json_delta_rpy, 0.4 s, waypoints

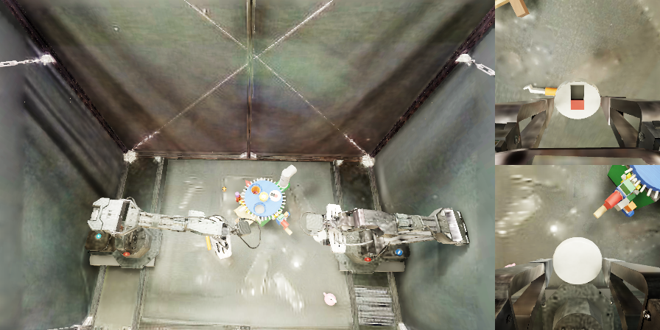R 0 -257 273, 1 28 -96, 100 -1 0, 49. L -11 109 138, 1 4 -100, -94 -34 -2, 49. Camera -223 0 1250, 44 0 -90, 2 -100 1

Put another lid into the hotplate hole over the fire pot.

{"right": {"position": {"x": -1.4, "y": 2.6, "z": 3.6}, "rotation": {"roll": 0.2, "pitch": 0.1, "yaw": 0.8}, "grip": 0.11}, "left": {"position": {"x": 68.9, "y": -44.3, "z": 18.3}, "rotation": {"roll": -0.3, "pitch": 2.3, "yaw": 34.6}, "grip": 0.10}}
